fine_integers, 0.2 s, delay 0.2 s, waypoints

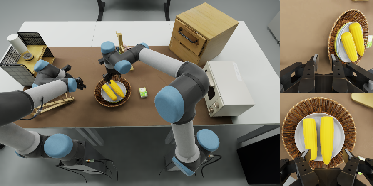R 440 128 172, 0 0 -100, 59 -81 0, 68. L 414 357 127, 4 -55 -83, 6 -83 55, 26. Camera -193 -9 1022, 52 -3 -85, -4 -100 1
44017,12833,17187,-29838,-9698,-38,6769,41376,35739,12677,25546,910,245,2551

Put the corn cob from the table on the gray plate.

done
